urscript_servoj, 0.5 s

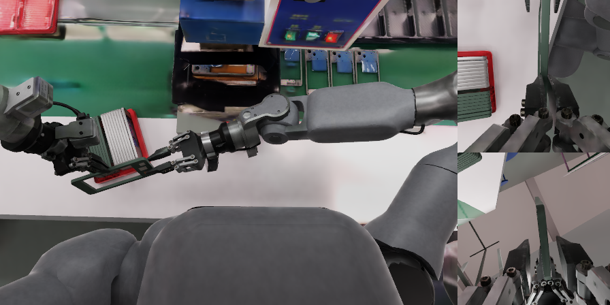R joints -149 -55 93 121 -88 -10 25, 191 199 244, -34 93 -10, -90 -29 32, 29. L joints 48 69 -6 -126 -84 4 76, 175 279 280, -21 -34 -92, -90 -29 32, 6. Camera 110 24 880, 18 0 -98, 2 -100 0
servoj([-2.5950, -0.9536, 1.6227, 2.1074, -1.5363, -0.1744, 0.4278]) # right
rq_move(172) # right
servoj([0.8327, 1.2024, -0.1109, -2.1938, -1.4588, 0.0696, 1.3270]) # left
rq_move(237) # left

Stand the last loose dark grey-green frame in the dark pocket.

servoj([-2.5577, -0.8248, 1.5941, 2.1158, -1.5487, -0.1570, 0.5497]) # right
rq_move(170) # right
servoj([0.8323, 1.2075, -0.0947, -2.1952, -1.4623, 0.0795, 1.3139]) # left
rq_move(255) # left
